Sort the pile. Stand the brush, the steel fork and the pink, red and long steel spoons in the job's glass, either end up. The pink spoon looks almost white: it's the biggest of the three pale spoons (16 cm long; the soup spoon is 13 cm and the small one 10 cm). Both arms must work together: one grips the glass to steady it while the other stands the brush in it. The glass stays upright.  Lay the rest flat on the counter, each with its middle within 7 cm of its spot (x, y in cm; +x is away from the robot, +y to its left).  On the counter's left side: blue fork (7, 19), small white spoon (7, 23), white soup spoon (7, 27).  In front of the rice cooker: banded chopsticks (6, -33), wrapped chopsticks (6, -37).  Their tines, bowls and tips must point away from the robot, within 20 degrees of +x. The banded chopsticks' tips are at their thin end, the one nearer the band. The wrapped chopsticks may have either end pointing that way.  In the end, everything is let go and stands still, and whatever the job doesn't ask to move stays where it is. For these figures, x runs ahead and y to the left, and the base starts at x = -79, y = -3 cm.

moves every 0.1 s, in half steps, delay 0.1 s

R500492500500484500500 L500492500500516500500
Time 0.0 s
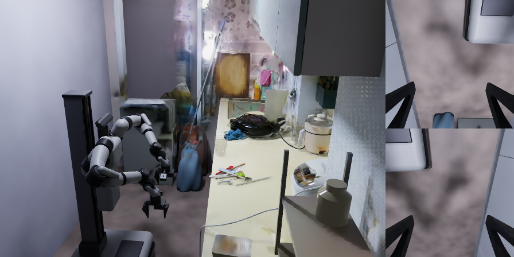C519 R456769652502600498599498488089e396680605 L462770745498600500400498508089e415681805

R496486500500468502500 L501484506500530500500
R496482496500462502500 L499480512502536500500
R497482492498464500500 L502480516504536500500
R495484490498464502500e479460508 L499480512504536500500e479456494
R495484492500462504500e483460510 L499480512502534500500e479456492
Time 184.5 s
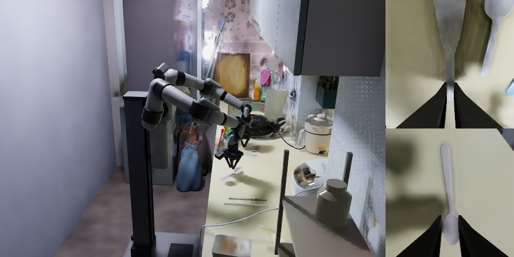C519 R558704671500600501443500582020e512608624 L586711760499600499487499401008e525617771

L506508499e509486473
L510496495500500498514
L500500500500500500514
L500500500500500500512
L504496502
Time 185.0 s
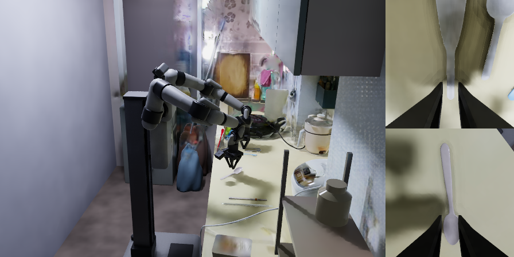C519 R558704671500600501443500582020e512608624 L586713760499600499486499401021e525617770

L504496502
L504496502
L504458504
L504418504
L514390521505504493500
L517390534507508491500e482422498
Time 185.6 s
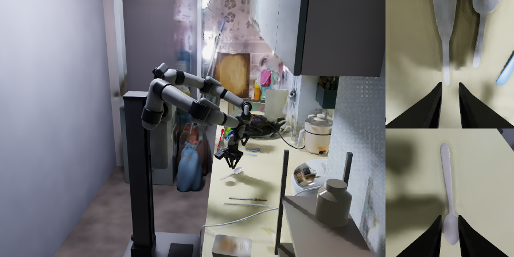C519 R558704671500600501443500582020e512608624 L586704759498600498486497401021e524613770

L509436527506504495500e489448491
L511470509
L508492501
L504498500
L504498500
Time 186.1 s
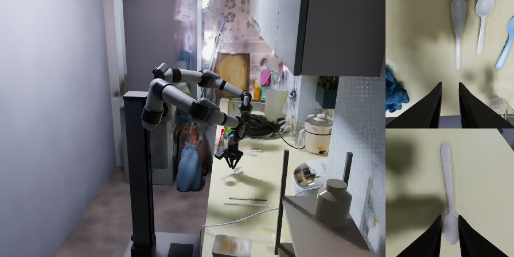C519 R558704671500600501443500582020e512609624 L586694763500600500483500401021e521604771

L504498502
L504498502
L504498502
L504498500
L504498502
L504498502
L504498500
L504496502
L504498502
L504498502
L504496502
L504498502
L504498502
L504498502
L504496502
L504498502
L504496500
L504496500
L504498502
L504496502
R500502500 L504496502
R500508500500496500500 L504496502
R502510502 L506496501
R498512504500494502500 L504496500
R499512506 L502498500
R498510504500494502500
R498510504
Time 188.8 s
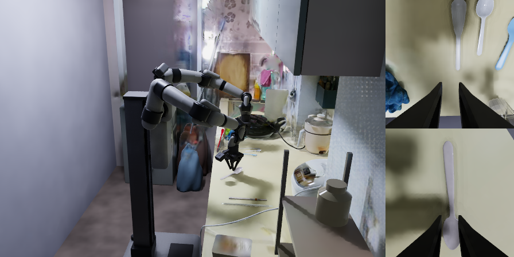C519 R558707671501600500439500580020e513611624 L587694763501600500483500401021e521604771

R498510502500496500500
R500510504500496500500
R498510504
R499510506
R500510502
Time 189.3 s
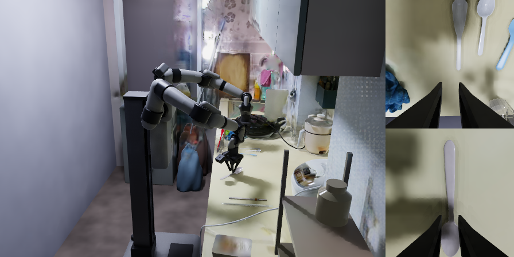C519 R558709671501600500438501578020e514613625 L587694764501600501483501401021e521604771

R500512502
R500512504
R498512504
R500512502
R500512502
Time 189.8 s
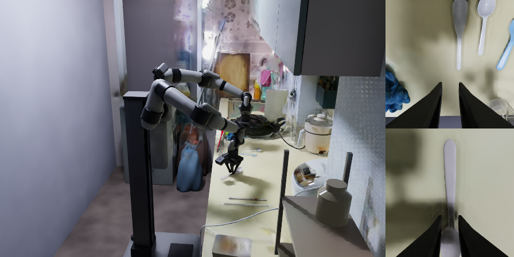C519 R558712671501600500438501578020e514614625 L587694764501600501483501401021e521604771

R500508502
R498506504
R500506504
R500508502
R500508502
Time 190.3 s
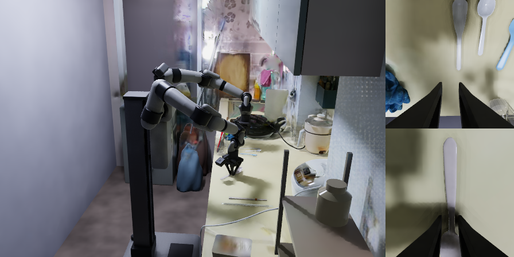C519 R558714671501600500438501578020e514615625 L587694764501600501483501401021e521604771

R498506504
R500500500
hold
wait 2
R498500500500500500480
R500500500500500500480
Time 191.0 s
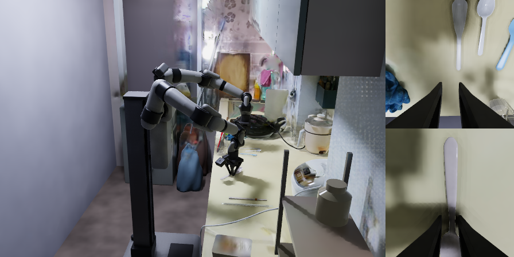C519 R559714671501600500437501578015e514616625 L587694764501600501483501401021e521604771

R498500502500500500491
R498500502500500500492
R498500502500500500492
R498500502500500500492
R498490502
R498480502
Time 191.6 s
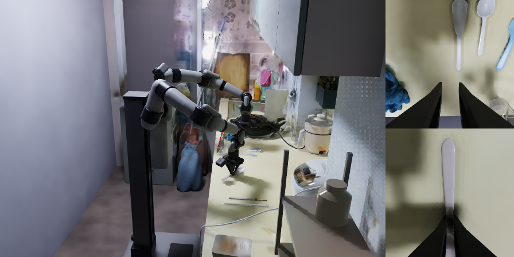C519 R559714671501600500437501578008e514615625 L587694764501600501483501401021e521604771

R498442504
R504408498
R507390491
R509390491
R505432493
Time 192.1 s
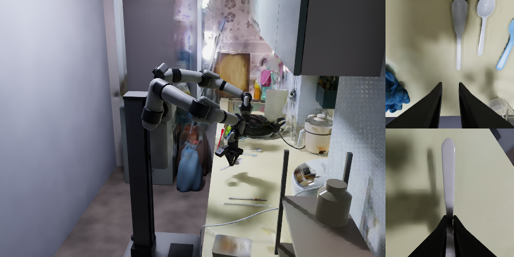C519 R557696672499600501437499578008e512606625 L587694764501600501483501401021e521604771

R503472494
R496498496
R496498496
R498498496
R498498496
R498498496
R496498496
R496498496
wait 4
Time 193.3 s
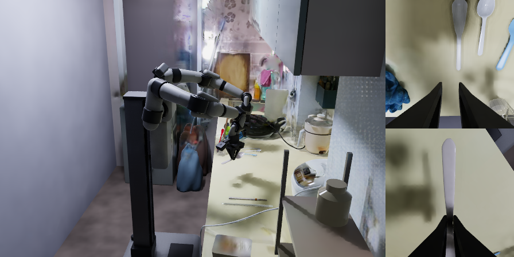C519 R559691672501600500437501578008e510601624 L587694764501600501483501401021e522604771

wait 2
R497486528509500489493
R495472555518500478493
R497474547516500482493
R504472540514502481493
R503470552518502476493
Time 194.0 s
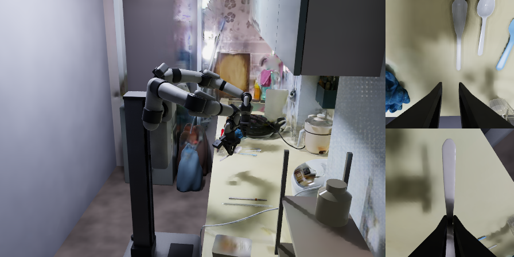C519 R557688681514598511437500578008e507599621 L587694764501600501483501401021e522604771

R495474549516498482493
R498474546516500480493
R501470552518502476493
R495476547514500481493
R498476546514500481493
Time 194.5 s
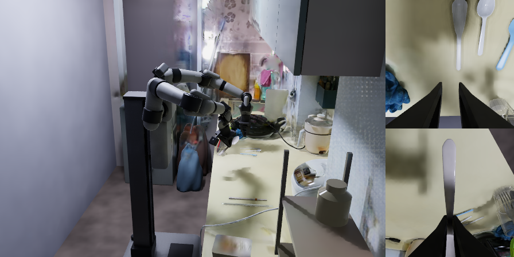C519 R555681696529592526436498577008e503598617 L587694764501600501483501401021e522604771

R503472552518502476493
R497474549516500480493
R495478549514500483493
R499472554518502478493
R493474553516498482493
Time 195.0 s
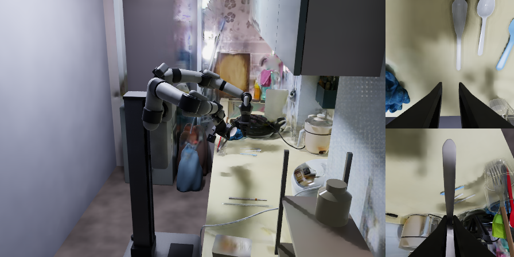C519 R555673708547580538437500578008e502599616 L587694764501600501483501401021e522604771

R491476553516498482493
R498472560520500476493
R490474557516498482493
R490476557516498482493
R496468565520500476493
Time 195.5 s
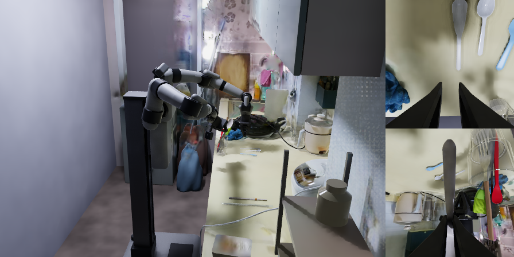C519 R554668719558567547437500577008e504602616 L587694764501600501483501401021e522604771

R488474557518498482493e520508520
R488472559518498482493e523506526
R494464565520498476493
R495468555516498480493
R493482547516498482493
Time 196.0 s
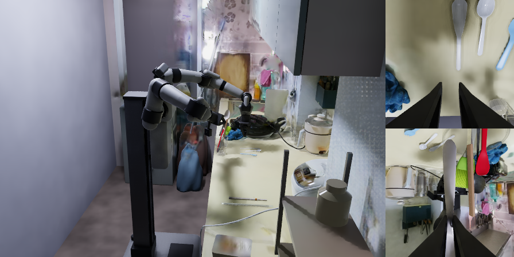C519 R551660735568545557436499577008e509608622 L587694764501600501483501401021e522604771

R497476553522500474493
R492514545518498482493
R491554527511498491493e523544532
R499558510506500495493e514530525
R501552508
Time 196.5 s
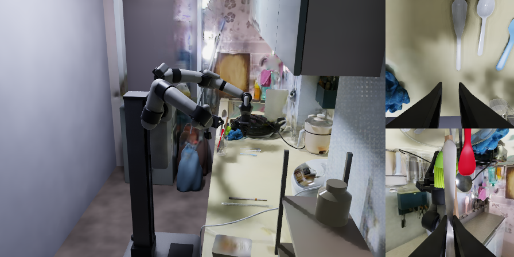C519 R551668741574531560437501577008e514617627 L587694764501600501483501401021e522604771

R497552512
R496558504
R496546502e510510523
R499526508e513498527
R501514508
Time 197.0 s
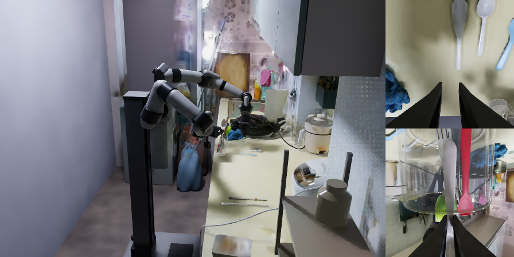C519 R550679742574529561436499577008e516624631 L587694764501600501483501401021e522604771

R501506506
R500502504502500500514
R498498504502500500514e505490510
R498496504502500500512e505488510
R500496504
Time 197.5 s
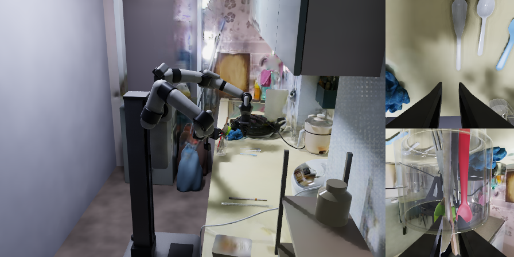C519 R550681742573529561436499577020e517624633 L587694764501600501483501401021e522604771

R504494502
R504494502
R502494502
R502494502
R502494502
R485482487
R470472477
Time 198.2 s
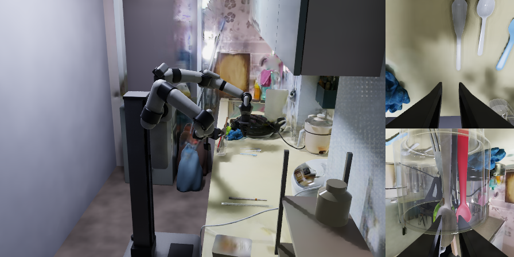C519 R549680742574529561436499577020e517622633 L587694764501600501483501401021e522604771

R465472473
R486484481e496464498
R490486485e498464504
R487484487
R483482490
